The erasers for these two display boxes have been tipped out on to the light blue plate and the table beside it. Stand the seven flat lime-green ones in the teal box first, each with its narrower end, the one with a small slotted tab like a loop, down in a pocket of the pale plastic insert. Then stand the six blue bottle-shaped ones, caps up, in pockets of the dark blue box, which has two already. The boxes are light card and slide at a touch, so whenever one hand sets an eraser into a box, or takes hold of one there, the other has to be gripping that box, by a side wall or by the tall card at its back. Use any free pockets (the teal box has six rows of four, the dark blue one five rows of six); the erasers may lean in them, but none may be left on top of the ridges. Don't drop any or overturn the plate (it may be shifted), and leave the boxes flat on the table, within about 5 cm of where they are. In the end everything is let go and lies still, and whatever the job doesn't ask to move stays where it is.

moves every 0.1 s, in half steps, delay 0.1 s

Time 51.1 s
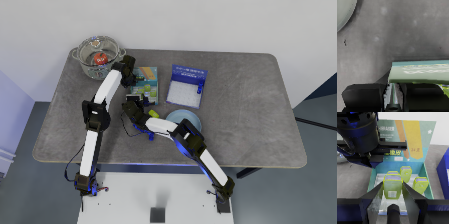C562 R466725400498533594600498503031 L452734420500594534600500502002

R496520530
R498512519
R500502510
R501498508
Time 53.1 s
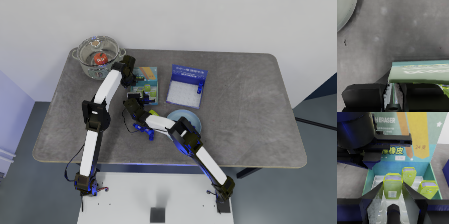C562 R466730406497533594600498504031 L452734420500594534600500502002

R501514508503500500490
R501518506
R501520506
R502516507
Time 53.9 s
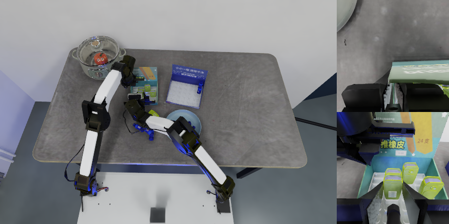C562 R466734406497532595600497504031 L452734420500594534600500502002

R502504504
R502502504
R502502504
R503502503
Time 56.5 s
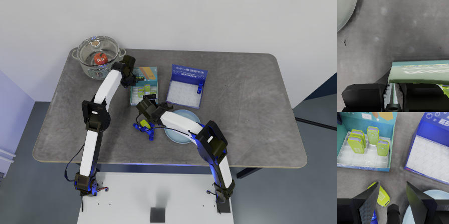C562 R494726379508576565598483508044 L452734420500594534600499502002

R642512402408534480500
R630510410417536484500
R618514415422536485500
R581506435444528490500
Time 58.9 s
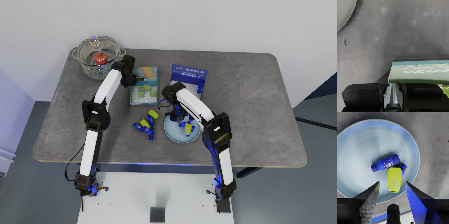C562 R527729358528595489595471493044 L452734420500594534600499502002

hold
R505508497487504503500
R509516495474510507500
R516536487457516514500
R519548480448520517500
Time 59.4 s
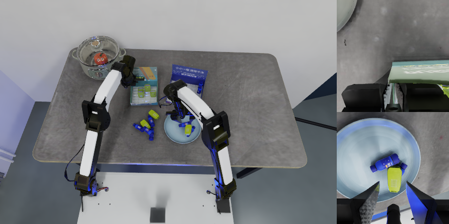C562 R528730358525595479596473490044 L452734420500594534600499502002

R515548476459516513500
R509542474474508507500
R499528479488502506500
R499522489493500505500
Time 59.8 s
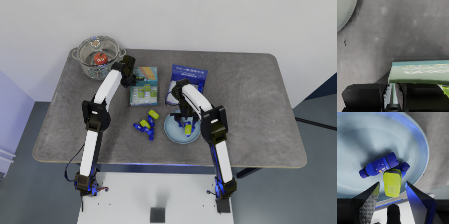C562 R531738354517589458596476487044 L452734420500594534600499502002

R499514494496500502495
R500508497496500502495
R503506497496500502483
R503506497496500502486
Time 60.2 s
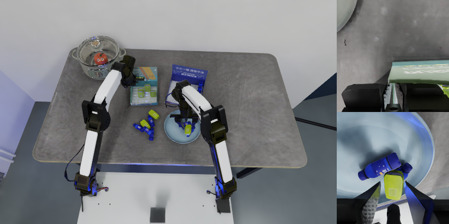C562 R531739353516589457596476487040 L452734420500594534600499502002

R503502497499500502484
R503500497499500502486
R503500497497500500487
R501500498499500502488
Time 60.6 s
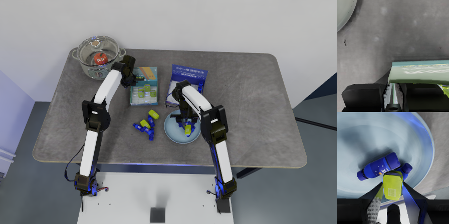C562 R531740353516589456596476487031 L452734420500594534600499502002

R503500497499498502488
hold
hold
hold
R500492500503500503490
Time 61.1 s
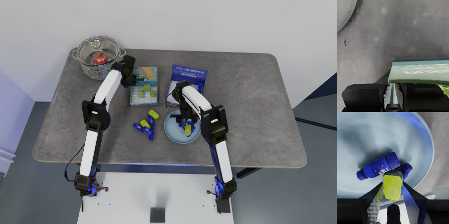C562 R531740353516588456596476487031 L452734420500594534600499502002

R499484502509500505490
R484472513528490507490
R470462522542480508490
R439460540566464507490
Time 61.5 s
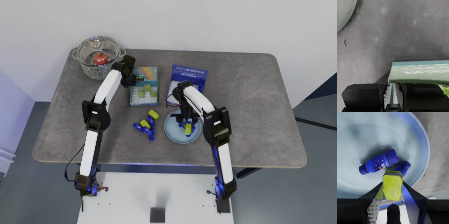C562 R530736354515593466597480488031 L452734420500594534600499502002

R419462552582456507490
R400466569593454509490
R394466579599458511490
R388468587605466516490
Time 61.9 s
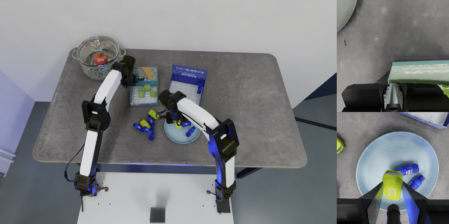C562 R515729361513597519599486508031 L452734420500594534600499502002

R380464588609472522490
R370460593612482527490
R366456595613490532490
R379462598596500534490
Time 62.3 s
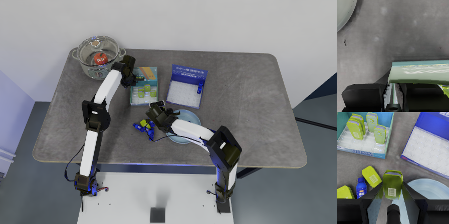C562 R494727374495566575598488517031 L452734420500594534600499502002

R398466597582508533490
R429478600555508527490
R451490595536506519490
R475504578520504511490
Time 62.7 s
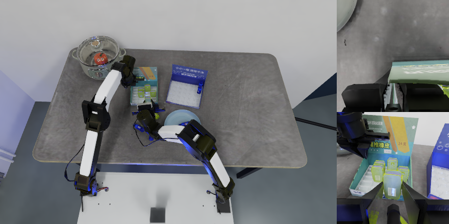C562 R477726392490527596599497511031 L452734420500594534600499502002

R488518560509500505490
R491520534
R493516518
R492506506
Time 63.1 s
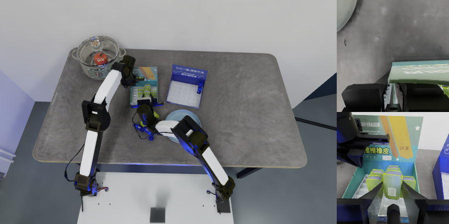C562 R476729402491523597600498509031 L452734420500594534600499502002

R492500504
R493498502
R493498502
R495498503
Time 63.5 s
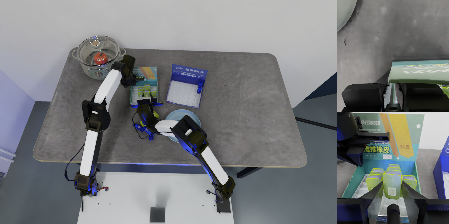C562 R475730402491522597600498510031 L452734420500594534600499502002

R495500503
R494500501
R493500502
R493500502
R496500502
R496500502
R496500502
R496500502
R493506502502496504490
R494514501499496504490
R496522502496496505490
R496526502496496505490
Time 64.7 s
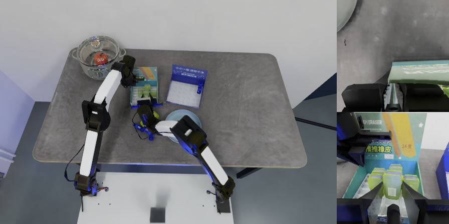C562 R475731402489522597599499512031 L452734420500594534600499502002

R499528502496496505490
R499524502
R497518500
R498514499
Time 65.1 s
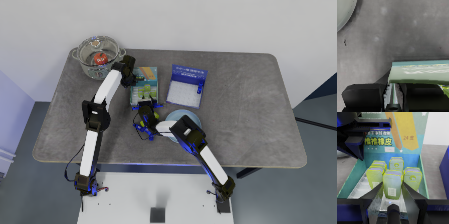C562 R475735402487524596599501513031 L452734420500594534600499502002

R498506499
R498506499
R498506499
R498506499
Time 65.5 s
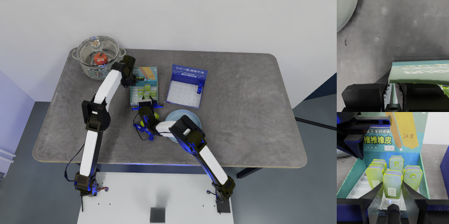C562 R475736402487524596599501513031 L452734420500594534600500502002

R498506499
R498506499
R498506499
R500504500
R500504500
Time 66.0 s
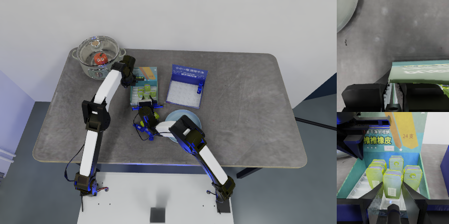C562 R475736402487523596599502513031 L452734420499594534600500502002

R500504500
R500504500
R500504500
R500504500
R500504500500500497514
R500504500500500497507
hold
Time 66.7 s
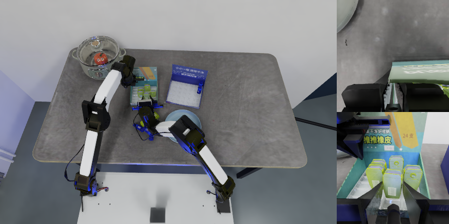C562 R474737402487524596599502513036 L452734420499594534600500502002

R500492500
R500488500
R500490500
R500490500
R500488500503500503507
R500486500503500503507
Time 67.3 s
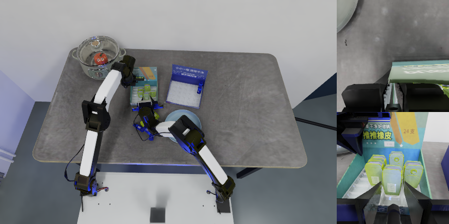C562 R475738402487525596599501514038 L452734420499594534600500502002

R499476492503500503506
R501466483
R504454460501498498500
R510446441498498496500
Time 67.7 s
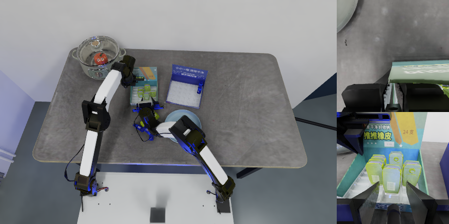C562 R475737400486525596599500514045 L452734420499594534600500502002

R517452431485488480500
R524462429472478464500
R531478440454464449495
R536496447438452440495
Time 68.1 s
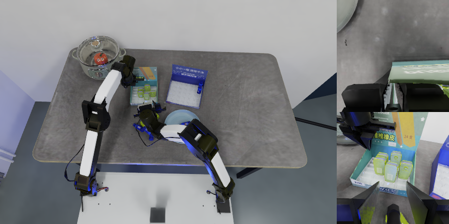C562 R478730389483536592597492522045 L452734420499594534600500502002

R543512450423448440500
R549516447415446443500
R544522443416452457500
R541526443420460468500
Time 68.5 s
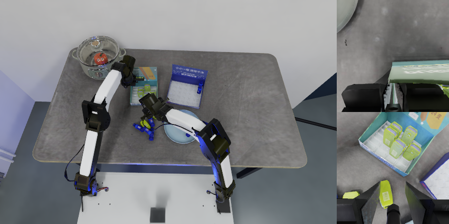C562 R484729381478577560580479556041 L452734420499594534600500502002

R531526453438472481500
R525514463458482489500
R511500480480490496500
R503494493493494499500
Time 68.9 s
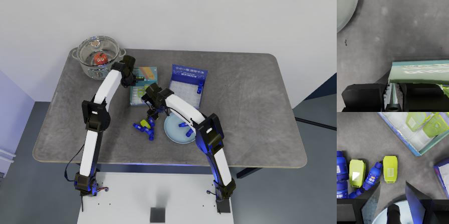C562 R490733374484597519566497575041 L452734420499594534600500502002

R498494499
R497494500
R497494503
R497494503
R499494502
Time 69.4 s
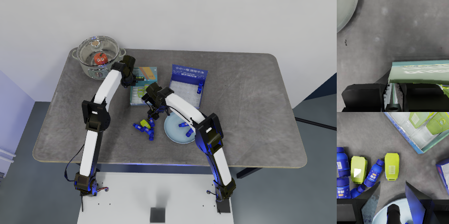C562 R490733373484597516565498576041 L452734420499594534600500502002

R499494502
R499494502
R499494502
R499494502
R497494500
R499494502
R497504503
R496514502
R493534505
R491546508500500500500
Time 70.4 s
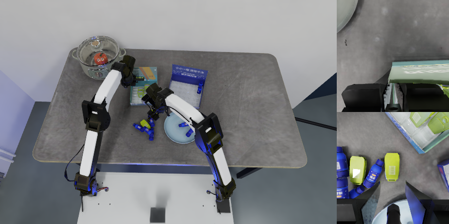C562 R490736373484597516564498576041 L452734420499594534600500502002

R488546511
R490538510
R491522508
R491512508
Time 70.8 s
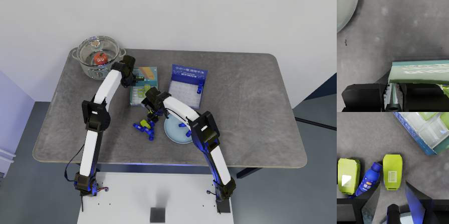C562 R489745374485598515564498576041 L452734420499594534600500502002

R492504506
R495500503
R496498502504500501483
R496498502504500501483
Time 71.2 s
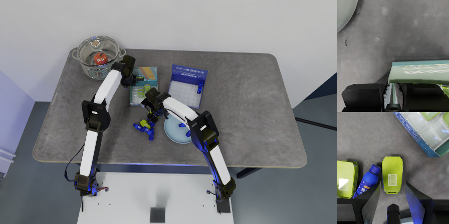C562 R488746374484598515564499577037 L452734420499594534600500502002

R497494503503500500483
R500492503503500500487
R500492503503500500489
R500494503503500500489
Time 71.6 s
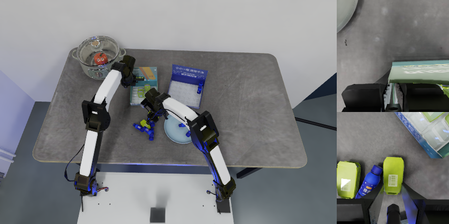C562 R488746374484598515564499577028 L452734420499594534600500502002

R500494503503500500489
R500494503
R500494503
R500494503
R500494503
R500494503
R500494503
R499496502
R497496500
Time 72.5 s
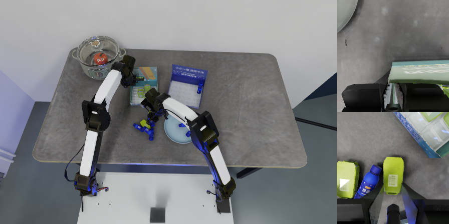C562 R488746374485598516564498577028 L452734420499594534600500502002

R497496500
R497496500
R497486500
R497478500
R500460490499502502490
R502444478499506502490
R508434449499512502490
R514430426499518502490
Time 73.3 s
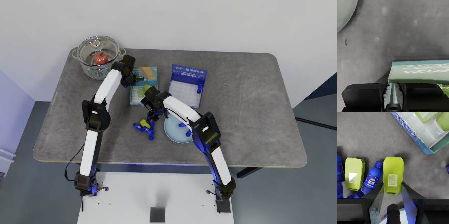C562 R489739371485598516566498575028 L452734420499594534600500502002

R521448398497526503490
R527468385497532503490
R528498383499534504490
R524516388502534504490
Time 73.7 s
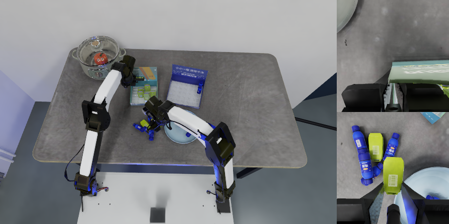C562 R494731351488598517576498565028 L452734420499594534600500502002

R518536411503530505490
R513546433503524505490
R505550465503518505490
R499546486503510505490
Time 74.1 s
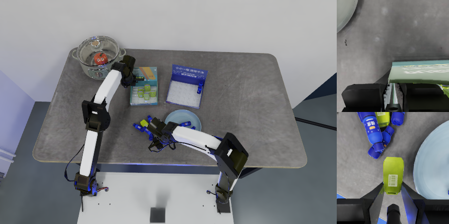C562 R498738334490598519585498553028 L452734420499594534600500502002

R494536501503506505490
R496530505
R496518505
R497510503
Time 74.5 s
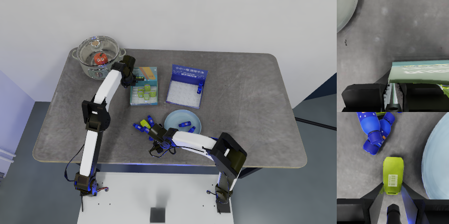C562 R498745333489597520586500550028 L452734420499594534600500502002

R497504503
hold
hold
hold
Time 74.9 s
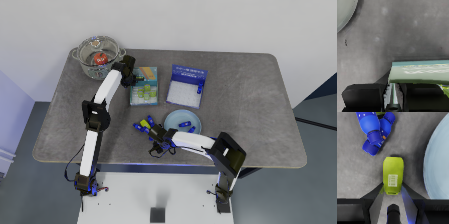C562 R498746333488597521586500550028 L452734420499594534600500502002

hold
R500500503500500500514
R500500503500500500506
R499500502500500500507
R499498502
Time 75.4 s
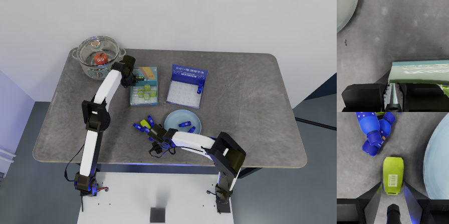C562 R498746333488597521587500550035 L452734420499594534600500502002

R498498506488500490500
R497496510477500484500
R497498513459500474505
R498498512444500467505
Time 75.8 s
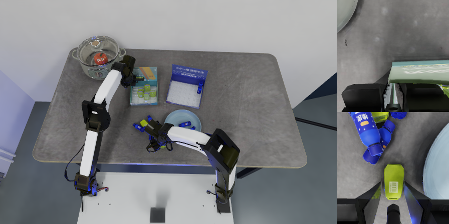C562 R496745336494599513587498549038 L452734420499594534600500502002

R500502510438500465500
R506504502435502465500
R511504493447502473500
R513500487461502481500
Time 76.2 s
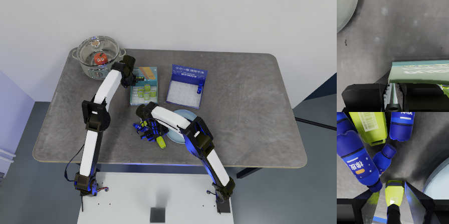C562 R492746342512597480588499547041 L452734420499594534600500502002

R513500487478500490500
R513502487487500494500
R509502489493500497484
R505502491494500498484
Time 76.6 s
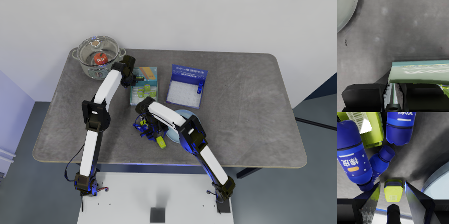C562 R493746341516594469588500547038 L452734420499594534600500502002

R506500492494500498483
R506498492495498496487
R506498492495500496487
R506498492495500496488
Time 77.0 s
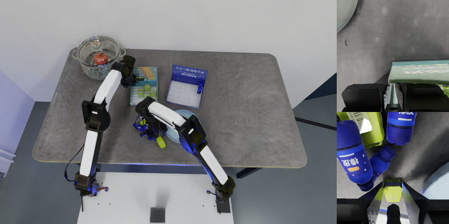C562 R493746341517594469589500547031 L452734420499594534600500502002

R506498492
R506498492
R506500492
R506500492
